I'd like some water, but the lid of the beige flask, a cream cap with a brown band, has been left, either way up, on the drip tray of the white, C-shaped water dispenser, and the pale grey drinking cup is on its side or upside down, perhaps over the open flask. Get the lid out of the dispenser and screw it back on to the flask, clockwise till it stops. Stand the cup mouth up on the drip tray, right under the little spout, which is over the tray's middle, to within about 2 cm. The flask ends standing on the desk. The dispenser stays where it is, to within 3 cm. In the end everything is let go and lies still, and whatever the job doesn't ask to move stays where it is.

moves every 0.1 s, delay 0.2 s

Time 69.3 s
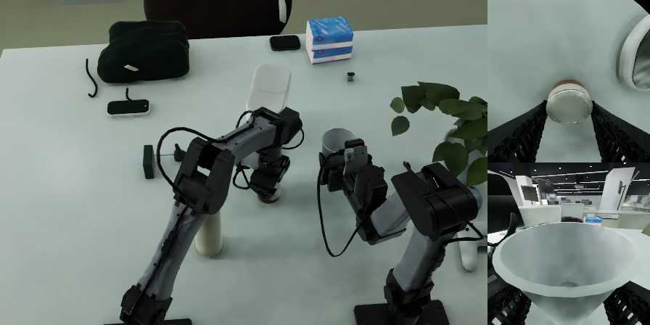C549 R556748474475508596597500525079 L516779466503600503543496590064

R495512500497500500500 L496454490501499498500
R490521501494500499500 L494454481501496495500
R491522501494500499500 L496456482501496495500
R488520502494501499500 L497441484506495491500
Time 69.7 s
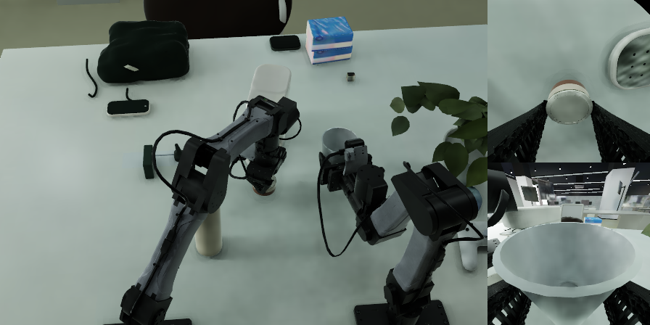C549 R556748474475508596597500525079 L514772466501600502541498591064

R486513503497502500500 L499431488511495488500
R484509504498502500500 L498428487512495486500
R484508506498503501500 L499426489514494485500
R484504507499503501500 L499429489515494484500
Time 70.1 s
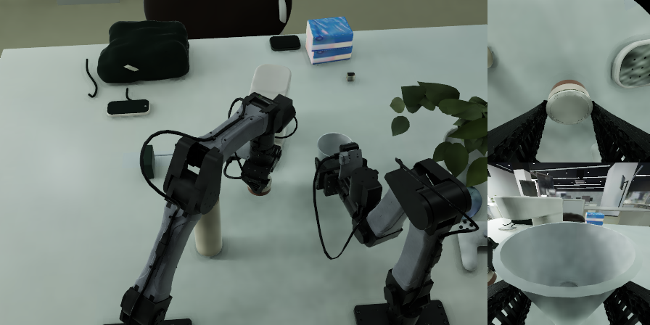C549 R552754473475513596597499526079 L510762461502600504536496593064

R483504507499503501500 L498432486514494484500
R487505506499503501500 L501445489512496486500
R487507506499503501500 L501444489513496485500
R486508505499503500500 L498444486514496485500
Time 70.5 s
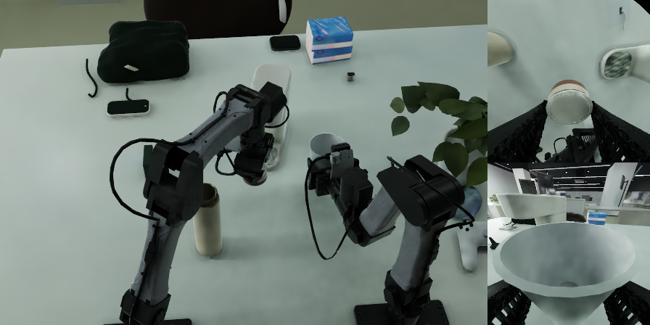C549 R548753474476512596597499525079 L507748457509599514529484594064

R482507505499503500500 L495438483515495484500
R485505505 L498443488514497485500
R485505505499503501500 L496442489516496485500
R485508505499504501500 L493445487517495485500
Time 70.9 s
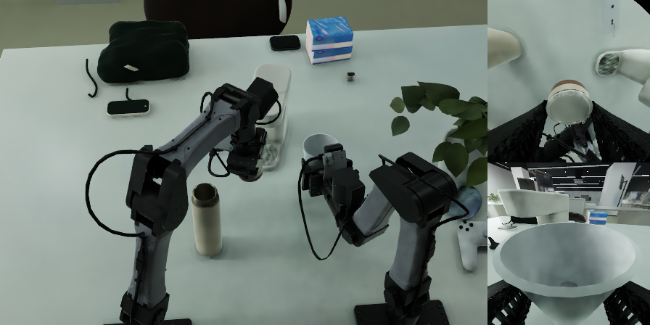C549 R545754474477512597597498524079 L504740454514597521524477594064

R481509504499503500500 L488443482518494486500
R485509503498503500500 L491447488517495487500
R485507503499503500500 L490445487518495486500
R484508502499504500500 L488449484517495487500
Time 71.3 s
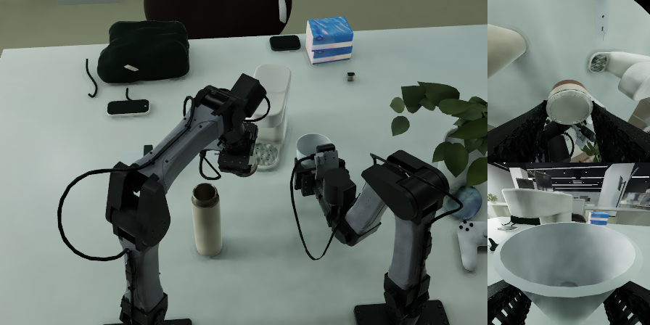C549 R541755475478512597597498522079 L500730449520593530516466593064

R479511502499504500500 L484448479518495486500
R484510501498503500500 L488452484517496487500
R485509501499504500500 L485457480514497489500
R485509499499504500500 L482464476510498492500
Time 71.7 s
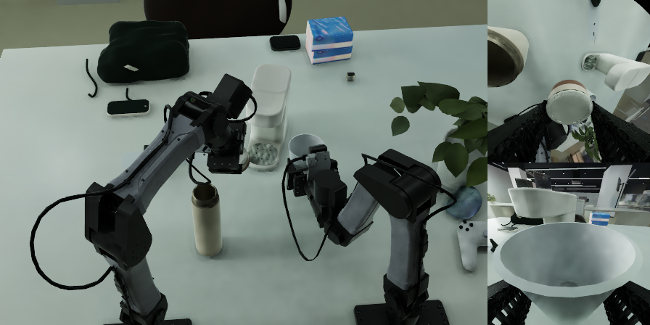C549 R536755474480511597598497521079 L495721443524588540509457590064

R480511498499504500500 L478468470508498494500
R479512496499504500500 L474471461504501496500
R480511495499504500500 L472475456500503498500
R482511494499504500500 L472479455497505499500
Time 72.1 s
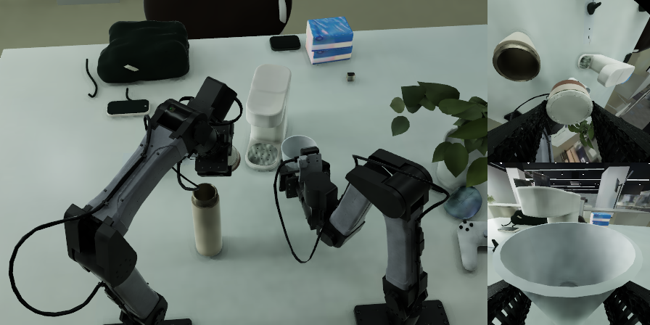C549 R532756474481510598598497519079 L490715437526585545504452588064

R482510495499504500500 L475489454494506500500
R481511496499504500500 L477493453494507500500
R480511497499504500500 L479497453494507501500
R479514500499503499500 L478502452493507501500
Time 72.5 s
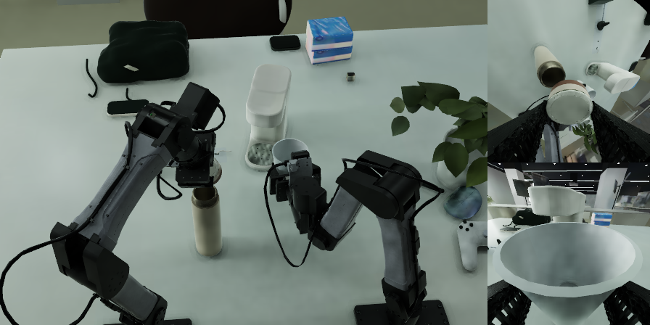C549 R526756471483509598599497517079 L479714426521590537504461592064

R479517503 L478508451491506502500
R480518505 L481509454492506501500
R480522509498500498500 L486507460494506500500
R480524512497499497500 L490504467496505499500
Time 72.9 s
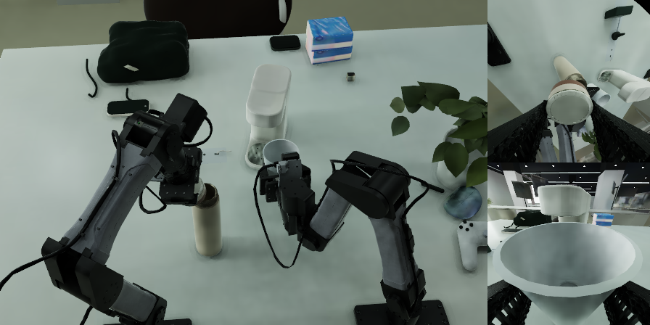C549 R520758472485508599599498515079 L472718415515595527507471596064

R480526513496498496500 L493503472497505498500
R485522508496498496500 L495500477498505497500
R490514503497499497500 L497497481499504497500
R494510500498500497500 L499493484501504496500
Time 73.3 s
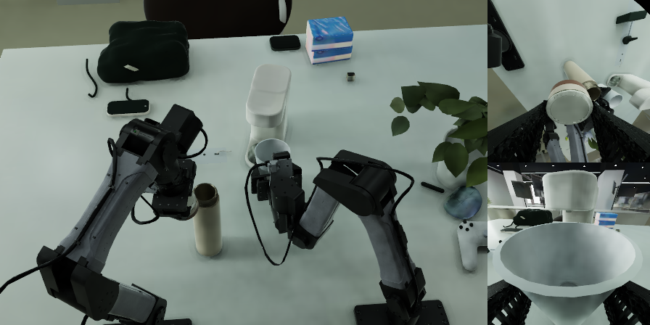C549 R516760475485507599599498515079 L470721411513596523508475597064

R495507500498501498500 L500492486502504496500
R495504500499501498500 L501492487502504496500
R496501500500501499500 L501491488503504496500
R497498501500502500500 L501491489503503496500
R497495501501503501500 L502490490504503496500
R497494501501503501500 L502490491504503496500
R497494501 L502490491504503496500
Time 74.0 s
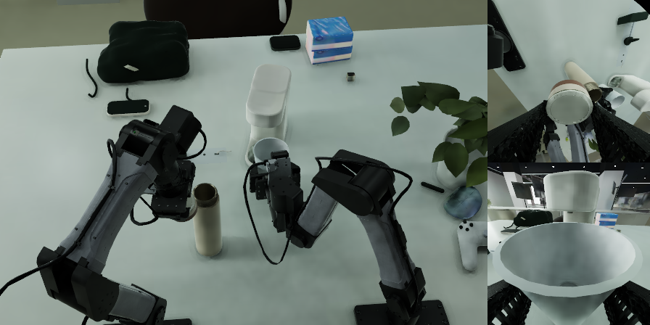C549 R516760476485507599599498515079 L469721411513596523508476597064

R496495501 L501490491504503496500
R495495500 L501490491504503496500
R495495500 L501490491504503496500
R495495500 L502490491504503496500
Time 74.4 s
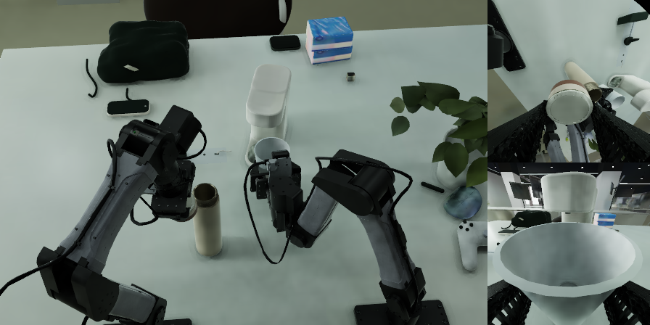C549 R516759476487507599599498514079 L469721411513596523508476597064

R495495500 L502490491504503496500
R495495500 L501490491504503496500
R495496500 L501490491504503496500
R496498499 L501490491504503496500
R497500499 L502490491504503496500
R498501499 L502490491504503496500
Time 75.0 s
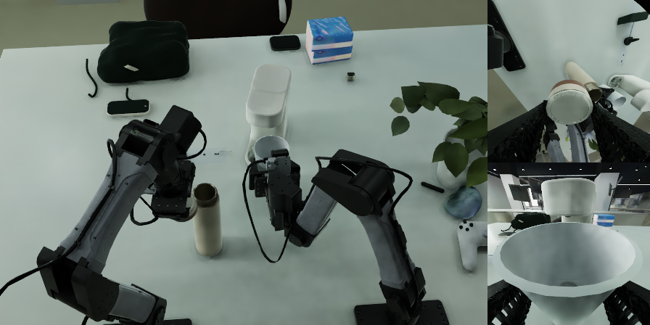C549 R516758476487505599599499513079 L469721411513596523508476597064

R498501499 L502490491504503496500
R498501499 L501490491504503496500
R498501499 L501490491504503496500
R498501499 L501490491504503496500
L501491492504503496500
R500502500 L501491492503503496500
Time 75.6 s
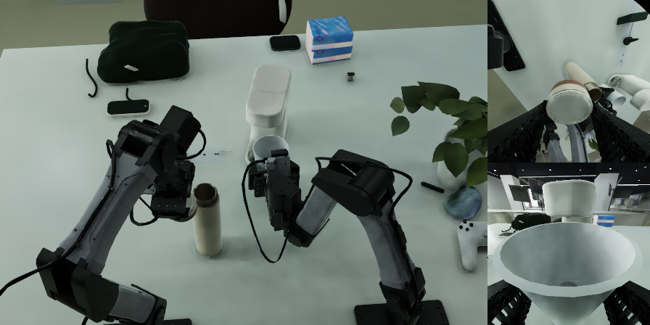C549 R515758476488505599599500513079 L469721411513596524508475597064

R500503500 L501491492503503497500
R500503500 L502491492503503497500
R500502500 L502491492503503497500
R500502500 L501491492503503497500
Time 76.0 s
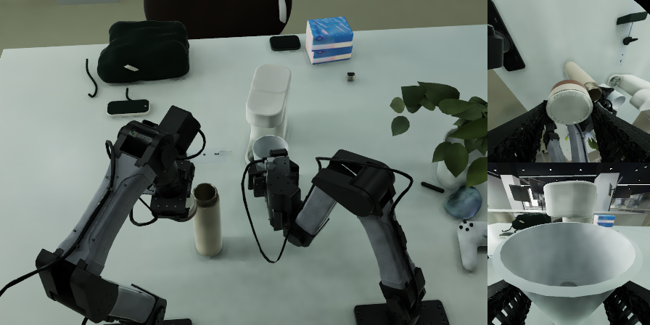C549 R515758476487505599599499513079 L469721411513596524508475596064

R500502500 L501491492503503497500
L501491492503503497500
L501491492503503497500
L501492492503503497500
L502492493503502497500
L502494494502502497500
L502496496
L502497496
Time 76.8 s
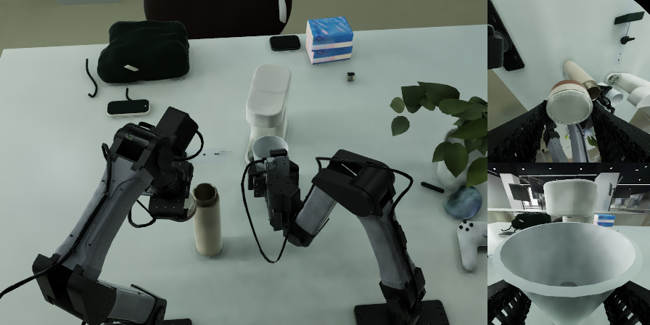C549 R515758476487506599599499513079 L469720410515595526508473596064

L502497496
L502497496
L502497496
L502497497
L502497497
L502498498
L502498498
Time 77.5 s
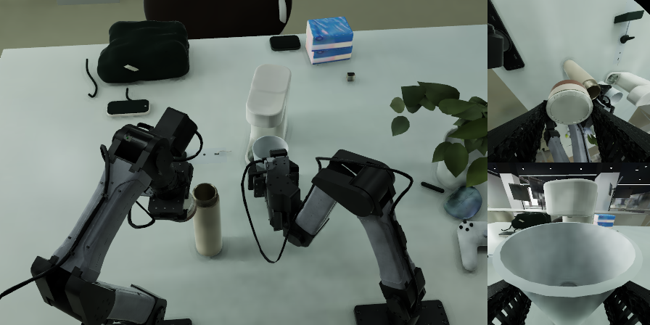C549 R515758476487506599599499513079 L469719409516595527508472596064

L501499499
L501499499
L501499499
L501499499
R498515505498498496500 L501499499
R496529510496496492500 L501499499
R496535511495495491500
R496538522494495491500
R499531534495497493500
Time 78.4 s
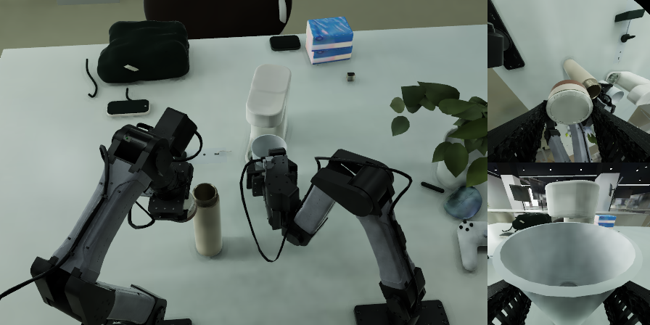C549 R514759477487506599599499514079 L469719409516595526508472596064

R498524541496498495500
R498522539496497495500
R499525537495497494500
R502527533495498494500
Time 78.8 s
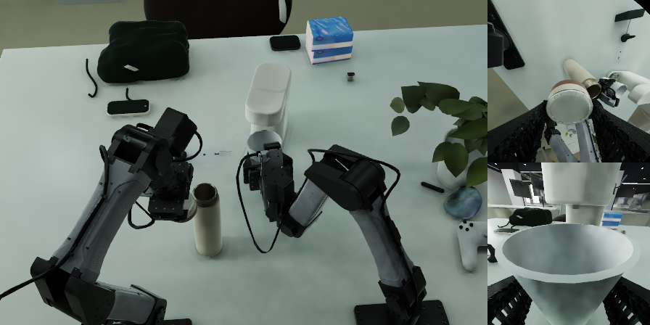C549 R511762486485507599599497515079 L469719409517595526508472596064

R504530529494498493500
R501531521494497493500
R500531517494497493500
R501530512496498495500
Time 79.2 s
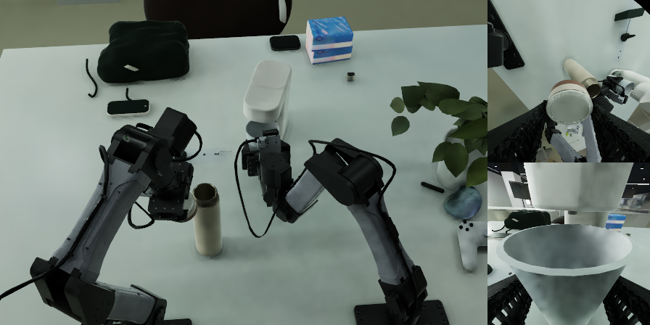C549 R511761497486507599599498515079 L469719409517595527509472596064

R503529509498498496500
R504532506497498496500
R506534504497498496500
R506534503496498495500
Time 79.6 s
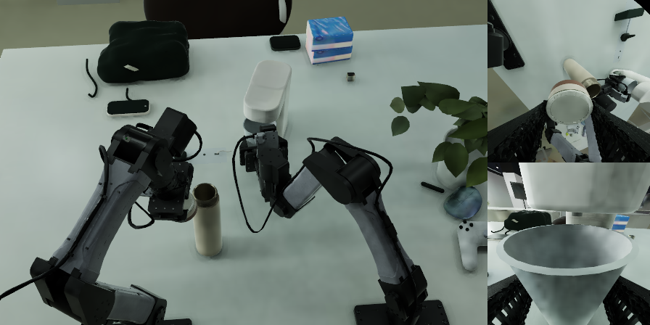C549 R509761500485505599599498515079 L470719409517595527509472595064

R506534503495498495500
R507521502496501497500
R509508502498503499500
R509509502498503499500
